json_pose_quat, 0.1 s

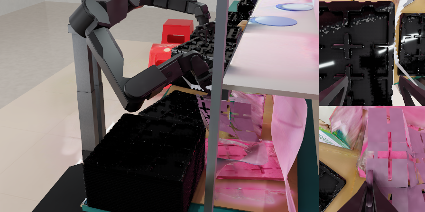R 612 -120 241, 49 5 -87, 33 -93 13, 9. L 496 504 292, 31 -12 -94, -30 -95 2, 79. Base. Camera 787 -1639 899, -23 87 -43, 97 26 0
{"right": {"position": [0.612, -0.120, 0.241], "rotation": [0.023, 0.950, 0.181, 0.253], "gripper": 0.009}, "left": {"position": [0.496, 0.504, 0.292], "rotation": [0.037, 0.975, -0.150, 0.162], "gripper": 0.079}, "base": [0.000, 0.000, 0.000]}

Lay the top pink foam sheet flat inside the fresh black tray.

{"right": {"position": [0.582, -0.115, 0.278], "rotation": [0.047, 0.934, 0.233, 0.266], "gripper": 0.000}, "left": {"gripper": 0.080}}
